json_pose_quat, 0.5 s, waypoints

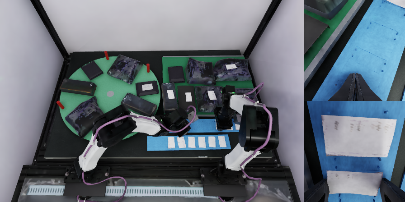R 256 -327 15, 0 0 -100, -100 -3 0, 56. L 250 -168 16, 34 -64 -69, -88 -47 0, 0. Camera -166 -7 965, 51 2 -86, 2 -100 -2
{"right": {"position": [0.256, -0.327, 0.015], "rotation": [0.001, 0.717, -0.697, 0.000], "gripper": 0.056}, "left": {"position": [0.250, -0.168, 0.016], "rotation": [0.202, 0.789, -0.471, 0.339], "gripper": 0.000}}

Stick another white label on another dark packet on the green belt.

{"right": {"position": [0.255, -0.330, 0.050], "rotation": [0.007, 0.717, -0.697, -0.006], "gripper": 0.051}, "left": {"position": [0.247, -0.162, 0.006], "rotation": [0.193, 0.795, -0.476, 0.324]}}
